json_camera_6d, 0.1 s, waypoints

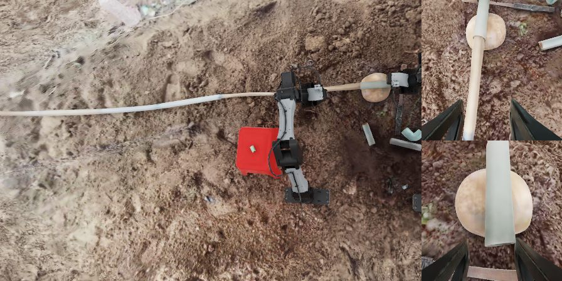R 792 -237 1601, -31 4 95, -1 -100 4, 50. L 482 -199 1621, 90 -9 42, 11 99 -2, 49. Camera 1811, -40 -13 -91
{"right": {"position": [0.792, -0.237, 1.601], "rotation": [-0.950, -0.008, -0.313, -0.005, -0.999, 0.042], "gripper": 0.050}, "left": {"position": [0.482, -0.199, 1.621], "rotation": [0.417, -0.065, -0.907, 0.112, 0.994, -0.019], "gripper": 0.049}}

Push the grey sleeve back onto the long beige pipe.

{"right": {"position": [0.770, -0.254, 1.569], "rotation": [-0.935, 0.041, -0.351, -0.036, -0.999, -0.019], "gripper": 0.050}, "left": {"position": [0.469, -0.199, 1.609], "rotation": [0.444, -0.052, -0.894, 0.133, 0.991, 0.008], "gripper": 0.050}}
